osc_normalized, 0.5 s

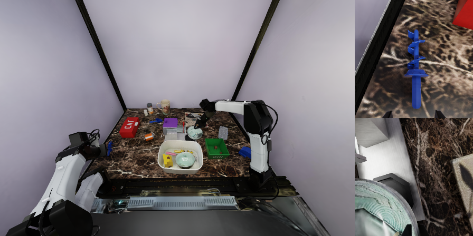R 371 -132 80, -1 52 -86, 94 -29 -19, 9. L 173 479 81, 55 20 -81, 33 -94 -1, 42. Camera -170 14 643, 76 -1 -65, -1 -100 0

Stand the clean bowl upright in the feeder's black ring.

[0.005, 0.123, -0.037, 0.003, -0.002, -0.002, 1.00, 0.000, 0.000, 0.000, 0.000, 0.000, 0.000, 0.11]
